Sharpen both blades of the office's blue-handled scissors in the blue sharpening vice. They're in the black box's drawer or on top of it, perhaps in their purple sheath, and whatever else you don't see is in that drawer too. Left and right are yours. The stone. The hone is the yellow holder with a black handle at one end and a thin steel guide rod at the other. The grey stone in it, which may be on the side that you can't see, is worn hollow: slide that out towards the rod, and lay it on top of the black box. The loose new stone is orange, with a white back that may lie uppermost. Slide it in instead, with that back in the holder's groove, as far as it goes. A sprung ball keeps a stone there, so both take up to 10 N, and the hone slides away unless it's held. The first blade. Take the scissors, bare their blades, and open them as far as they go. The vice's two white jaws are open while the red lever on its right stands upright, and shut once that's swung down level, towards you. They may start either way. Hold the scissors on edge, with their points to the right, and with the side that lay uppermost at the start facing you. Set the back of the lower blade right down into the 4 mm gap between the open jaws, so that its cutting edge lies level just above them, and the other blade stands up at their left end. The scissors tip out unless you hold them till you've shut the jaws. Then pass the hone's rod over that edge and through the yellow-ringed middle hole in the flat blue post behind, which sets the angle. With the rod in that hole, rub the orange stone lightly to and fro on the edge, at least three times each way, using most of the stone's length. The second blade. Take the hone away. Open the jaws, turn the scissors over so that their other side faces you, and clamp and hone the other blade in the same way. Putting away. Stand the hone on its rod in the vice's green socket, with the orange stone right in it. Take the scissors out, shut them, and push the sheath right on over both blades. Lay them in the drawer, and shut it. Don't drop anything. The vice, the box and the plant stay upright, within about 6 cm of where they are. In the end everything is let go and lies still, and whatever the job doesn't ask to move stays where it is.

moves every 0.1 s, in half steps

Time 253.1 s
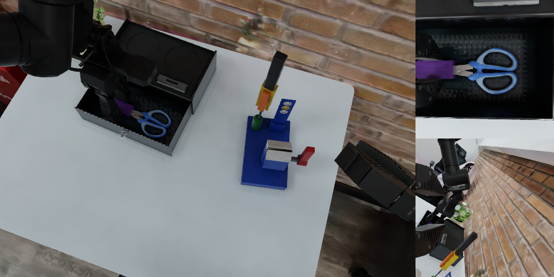C568 R538596287436522574563571533044e607571157 L444687348499600499459499409028e398574299

L500506500500500500513
L501500502500500500511
L499502503500500500505
L498502501
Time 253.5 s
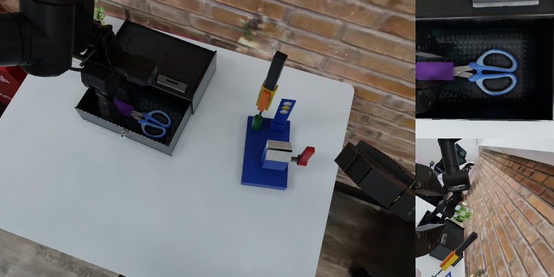C568 R538596287436522574563571533044e607571157 L445688348499600499459499409039e398574299

hold
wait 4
L497482499
L497462499
L500430504
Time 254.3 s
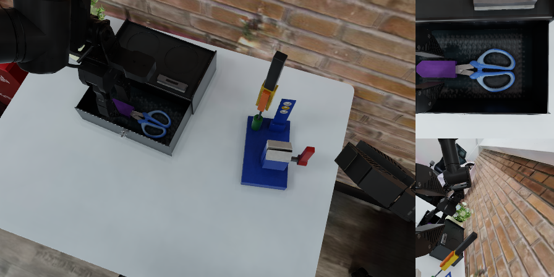C568 R538596287436522574563571533044e607571157 L444682347499600498459498409040e396572297

L500410504
L511420483515500494492
L521442458526500488492
L531474422529502485481e412520441
